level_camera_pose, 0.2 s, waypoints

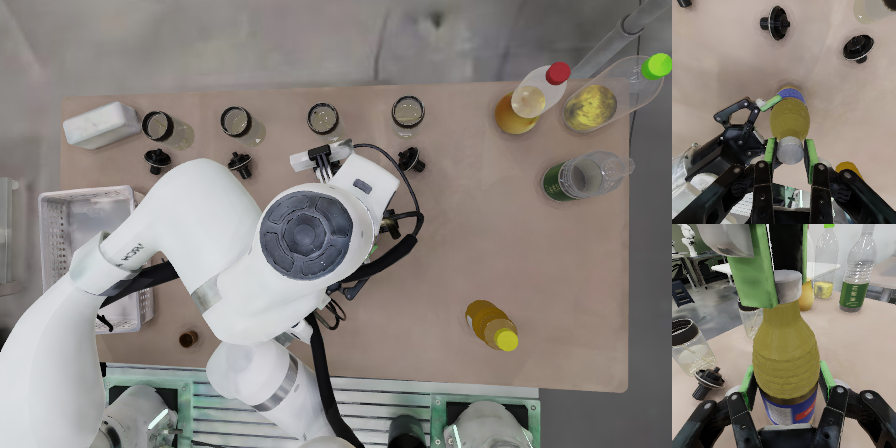R -62 749 -8, 66 22 72, 74 0 -67, 65. L -61 650 -4, 1 100 0, 96 -1 27, 30. Camera 852, -14 99 1, 99 14 0
R485687248566522572574500433065 L485663249501600500596499527030

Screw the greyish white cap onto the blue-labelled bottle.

R485687248566522572574500433024 L485665249501600500596499527000
